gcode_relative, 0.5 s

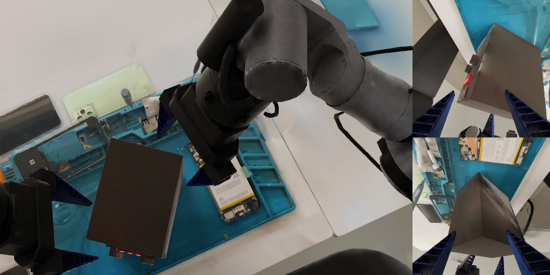R 342 -15 190, -7 45 -89, -99 -15 0, 84. L 296 147 186, -32 -50 -80, 95 -20 -25, 83. Camera 170 14 993, 22 -10 -97, -40 -91 0

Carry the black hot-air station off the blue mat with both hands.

T1 G91 G1 X-0.7 Y7.5 Z-31.9 A0.0 B-0.4 C-0.1 S52.2
T2 G91 G1 X3.6 Y-5.5 Z-31.3 A0.0 B0.0 C-0.1 S51.2
